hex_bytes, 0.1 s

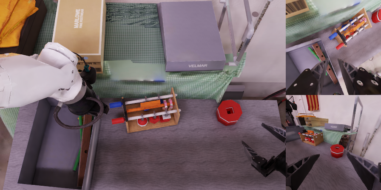R 329 879 293, -57 31 76, 80 0 60, 88. L -132 821 342, 24 97 1, 88 -21 -42, 33. Camera 876, 0 90 44, 100 0 0

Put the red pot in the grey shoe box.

80080080080080080000081B83E81B80B7F7829A0E
